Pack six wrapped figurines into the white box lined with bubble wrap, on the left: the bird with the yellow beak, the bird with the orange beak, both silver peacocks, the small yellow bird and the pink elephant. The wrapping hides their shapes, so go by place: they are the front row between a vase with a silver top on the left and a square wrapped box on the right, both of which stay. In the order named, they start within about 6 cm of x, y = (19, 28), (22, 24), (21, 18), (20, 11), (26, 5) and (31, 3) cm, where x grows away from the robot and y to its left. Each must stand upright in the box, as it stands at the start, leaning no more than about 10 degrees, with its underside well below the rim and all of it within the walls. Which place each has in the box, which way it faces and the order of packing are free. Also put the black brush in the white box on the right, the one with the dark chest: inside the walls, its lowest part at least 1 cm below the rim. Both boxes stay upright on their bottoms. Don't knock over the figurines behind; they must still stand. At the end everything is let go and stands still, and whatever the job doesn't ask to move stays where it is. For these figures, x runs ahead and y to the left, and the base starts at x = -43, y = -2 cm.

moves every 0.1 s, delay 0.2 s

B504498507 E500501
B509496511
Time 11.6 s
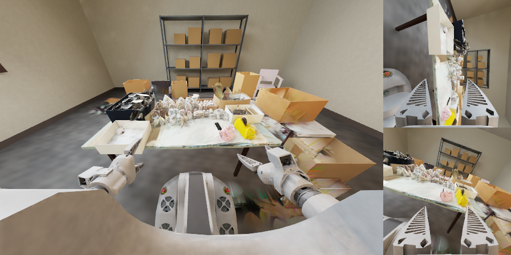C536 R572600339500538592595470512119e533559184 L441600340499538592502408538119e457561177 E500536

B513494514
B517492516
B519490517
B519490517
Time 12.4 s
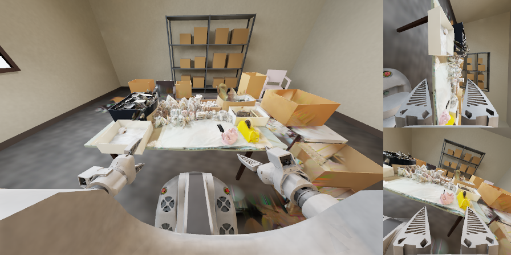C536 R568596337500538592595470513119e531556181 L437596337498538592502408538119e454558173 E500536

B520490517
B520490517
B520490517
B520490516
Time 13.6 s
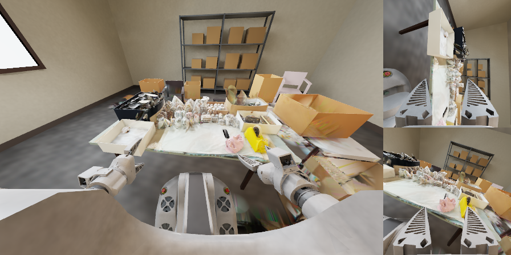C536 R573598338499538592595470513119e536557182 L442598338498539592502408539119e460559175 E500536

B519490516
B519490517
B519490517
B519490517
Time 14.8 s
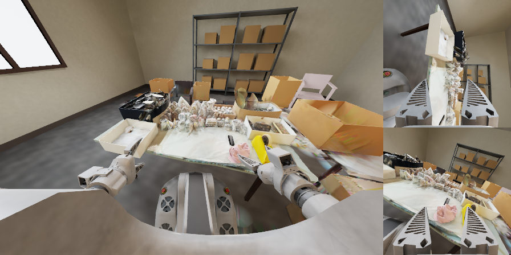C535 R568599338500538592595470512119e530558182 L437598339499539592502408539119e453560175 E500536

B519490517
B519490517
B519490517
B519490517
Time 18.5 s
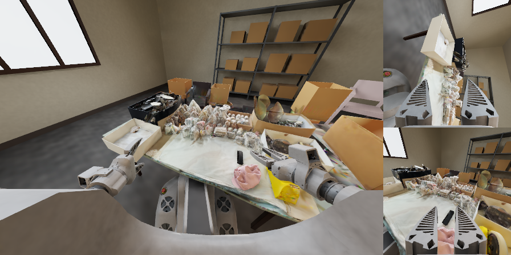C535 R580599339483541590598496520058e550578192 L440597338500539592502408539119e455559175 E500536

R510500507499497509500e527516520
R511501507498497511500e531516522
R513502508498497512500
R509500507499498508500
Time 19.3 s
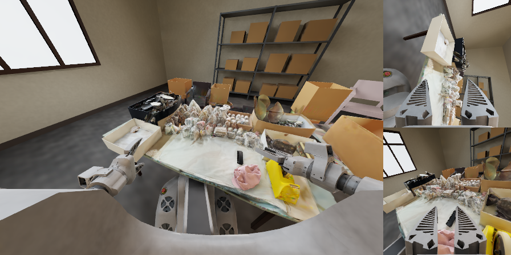C535 R588601344462537585592528528058e570591212 L440597338500539592502408539119e455559175 E500536

R506502513492500503500
R505501513492500501500
R503500514491501499500
R500501515489501497500
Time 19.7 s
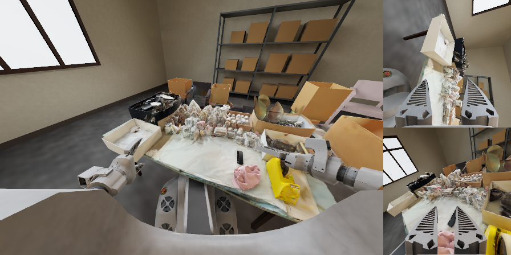C535 R590602347459542581589537526058e580593221 L440597338500539592502408539119e455559175 E500536

R497500516489501496500e559478512
R502503508492501496500
R503506507491501496500e546474502
R503507510490501495500
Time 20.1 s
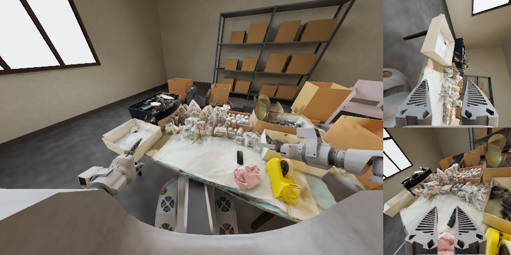C535 R589602353461552576590538520058e594590229 L440597338500539592502408539119e455559175 E500536

R501505513490501495500
R500502513491501496500e533475522
R501502514491502496500e533470518
R501501516492502496500
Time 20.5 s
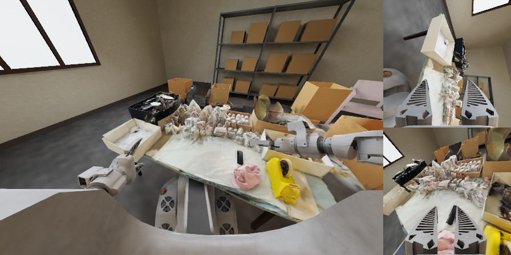C535 R587605357465566566592536513058e611579235 L440597338500539592502408539119e455559175 E500536

R501500516492502495500
R500499516492502496500e533452519
R502498512495502497500e525460510
R502504509493502496500
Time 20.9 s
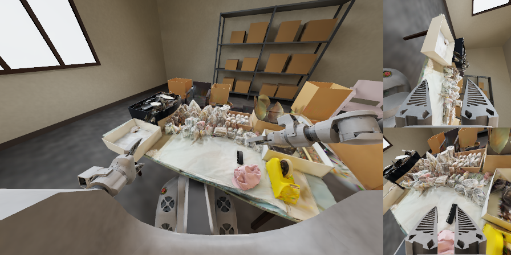C535 R586606362469574559594534508058e622568242 L440597338500539592502408539119e455559175 E500536

R497506510490502496500
R500499517490502495500
R503496517494502495500
R504494518493502494500e503474541
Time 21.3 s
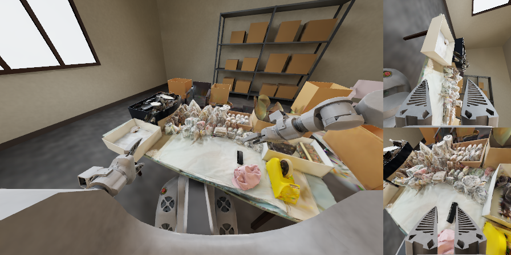C535 R583609364472583549595531502058e630552250 L440597338500538592502408538119e455559175 E500536

R498500515487502495500e487517561
R496486523489502495500e483522566
R487483527490503494500e486503565
R481484527491504492500e491477560
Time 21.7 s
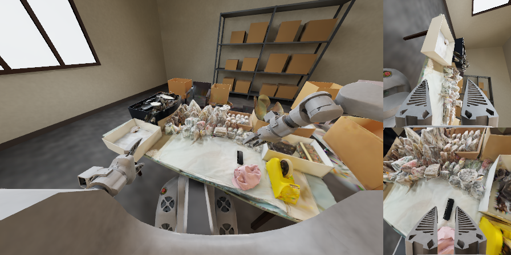C535 R586615365479590539597525494058e632542260 L440597338500538592502408538119e455559175 E500536

R484483526493506490500e495457553
R491482521495508489500e499449540
R496482514497509489500e501447529
R501483509498510490500e502448520
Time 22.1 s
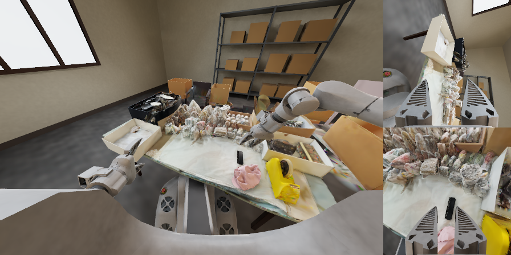C535 R581618367483594529597521489058e629542272 L440597338500538592502408538119e455559175 E500536

R504483507500510491500e502451513
R505484506501509492500e502456509
R505483507502508493500e501462507
R503482509503507495500e500469506
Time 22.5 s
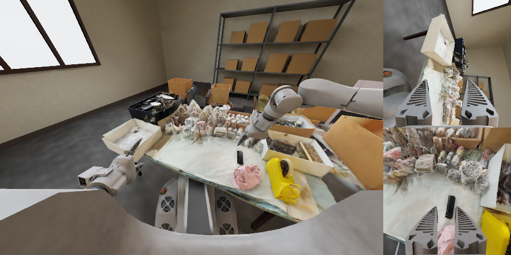C535 R580620366494597524598511481058e629531278 L440597338500538592502408538119e455559175 E500536

R499481513504504497500
R498489509502502499500
R499498501500502499500
R500502497500503498500
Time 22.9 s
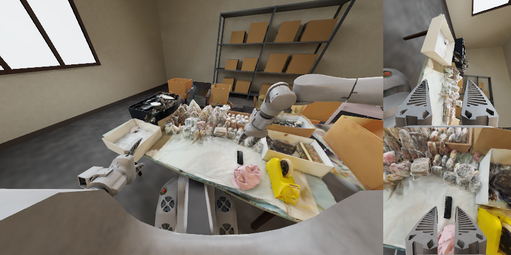C535 R580616367500597526597506476058e629522280 L440597338500538592502408538119e455559175 E500536

R498499499500503498500
R498498501500503498500
R499499501500503498500
R499499499
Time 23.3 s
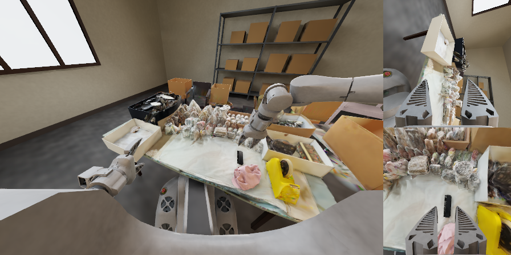C535 R580618365504597524596503472058e629519281 L440597338500538592502408538119e455559175 E500536

R499500498500502499500
R500502497499503498500e497487505
R500500499500503498500e497485506
R498496504
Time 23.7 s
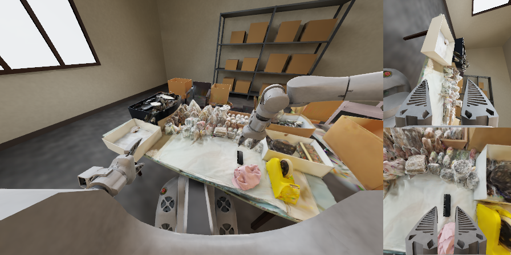C535 R580619364506597523595501469058e628517283 L440597338500538592502408538119e455559175 E500536

R498496503
hold
hold
hold
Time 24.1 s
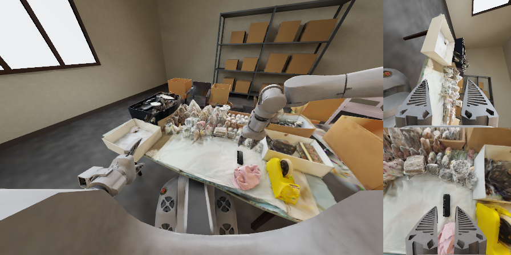C535 R580618364508597523595500468058e628513284 L440597338500538592502408538119e455559175 E500536

hold
hold
R501516502e498504504
R502551504499501500500e494513513
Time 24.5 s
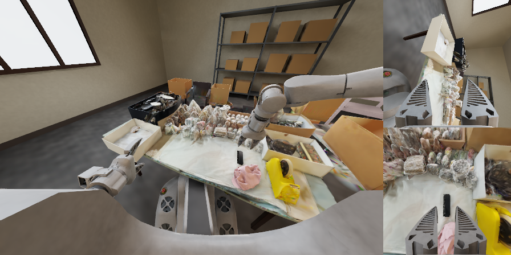C535 R580618364508597523595500468058e627514284 L440597338500538592502408538119e455559175 E500536

R503578501e490522519
R502569495e491521515
R501536494e496511507
R501511497
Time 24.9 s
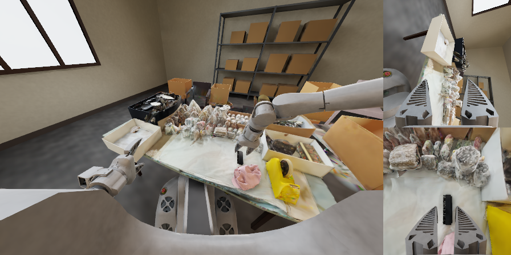C535 R580641366508597523594500467058e625518289 L440597338500538592502408538119e455559175 E500536

R502502500
R502501500
R502501500
hold
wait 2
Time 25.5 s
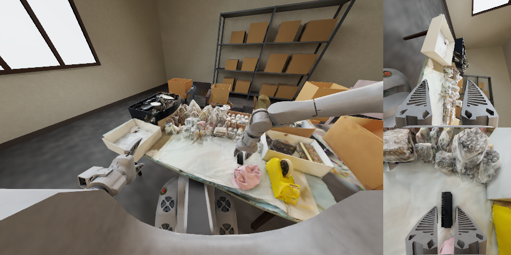C535 R580643365508597522594500467058e624521290 L440597338500538592502408538119e455559175 E500536

R500501500501500500495
R500501500501500500495
R499500499500500500490
R499500500500499500490
R499500500500499500490
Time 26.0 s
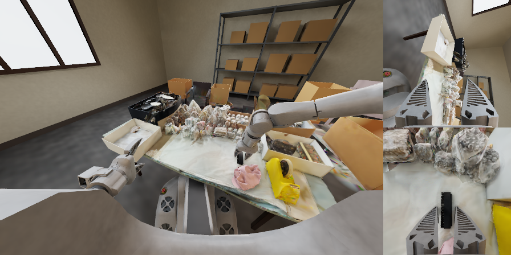C535 R581644365508597523594500467052e625521290 L440597338500538592502408538119e455559175 E500536

R500500500500500500490
R500500500500500500490
R500500500500500500490
R500500500500500500490
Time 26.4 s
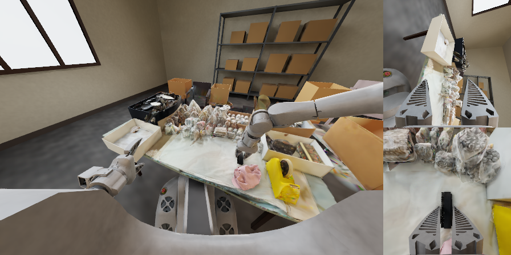C535 R580644365508597523594500467034e624521290 L440597338500538592502408538119e455559175 E500536

R500500500500500500495
R500500500500500500495
R500500500500500500495
R500500500500500500505
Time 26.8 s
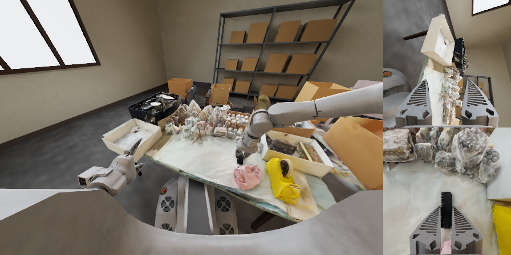C535 R580644365508597523594500467033e625521290 L440597338500538592502408538119e455559175 E500536

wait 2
R501494500
R501488500
R501484500
R501483500e501483499
R501486500e499481501
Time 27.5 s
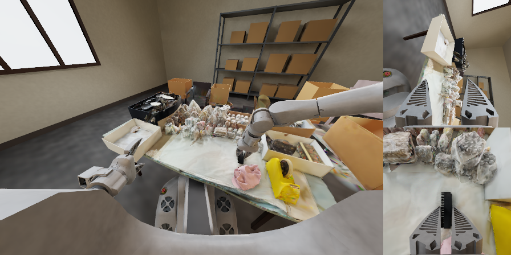C535 R581641365508597523594500467033e625520289 L440597338500538592502408538119e455559175 E500536

R498481508
R499482505
R501483501
R501484499e500483499
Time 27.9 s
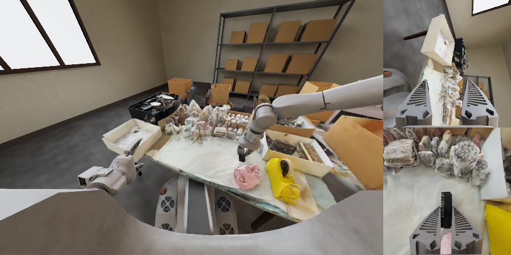C535 R582636365508597523594500467033e625514289 L440597338500538592502408538119e455559175 E500536

R501484499e499480500
R498478507
R499480505
R500486500
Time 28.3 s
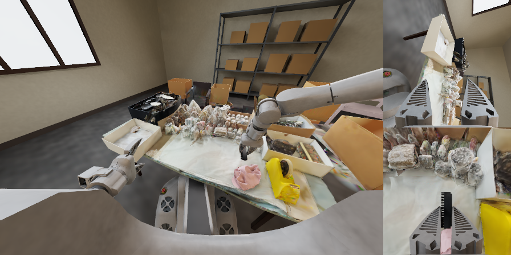C535 R582629365508597523594500467033e625509288 L440597338500538592502408538119e455559175 E500536

R501487499e499484499
R501486498e498482499
R500479505
R500482502
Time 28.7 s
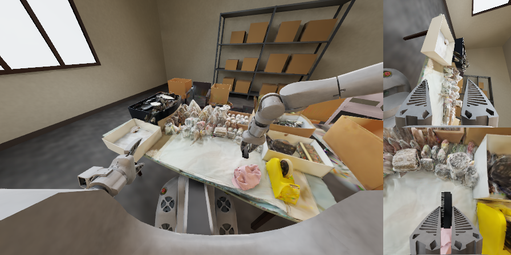C535 R583625364508597522594499466033e626505287 L440597338500538592502408538119e455559175 E500536

R501484500
R501484499
R501484499e499488496
R501486499e499487497
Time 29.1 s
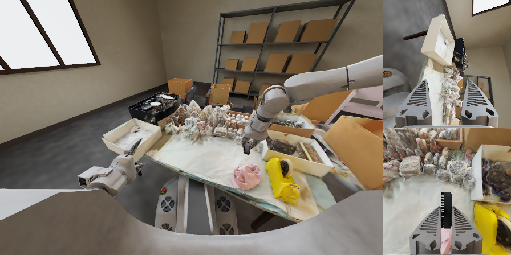C535 R584618365508597523594500467033e626502285 L440597338500538592502408538119e455559175 E500536

R504487502
R509490500
R512491499
R513491500
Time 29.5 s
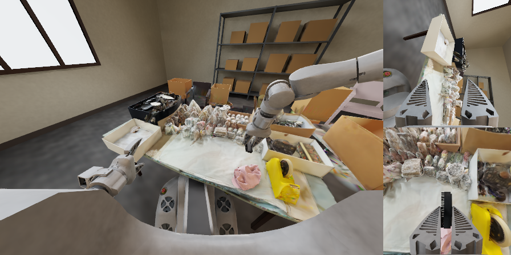C535 R586614363508597522594500467033e626499283 L440597338500538592502408538119e455559175 E500536

R513491500
R514491500
R514491500500501500500
R509494500
